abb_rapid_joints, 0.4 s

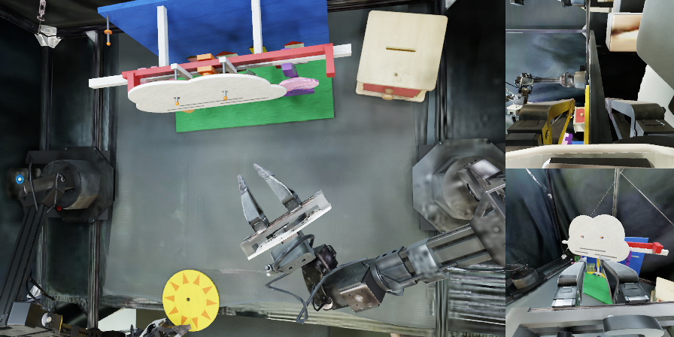R joints 31 0 31 80 -93 -59, 17 -77 326, 82 54 17, 55 -83 0, 24. L joints -76 58 2 88 91 -61, -351 155 0, 28 -96 0, -1 0 -100, 38. Camera 1 -209 875, 5 23 -97, 1 -97 -23
T_ROB_R: MoveAbsJ [30.6,-0.2,30.9,80.1,-93.4,-58.8], vmax, fine, tool0;
T_ROB_R: g_MoveTo 24.4;
T_ROB_L: MoveAbsJ [-75.6,57.6,1.9,88.0,90.8,-61.3], vmax, fine, tool0;
T_ROB_L: g_MoveTo 37.7;

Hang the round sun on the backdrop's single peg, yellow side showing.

T_ROB_L: MoveAbsJ [-75.6,57.6,2.0,88.2,90.9,-61.0], vmax, fine, tool0;
T_ROB_L: g_MoveTo 0.0;
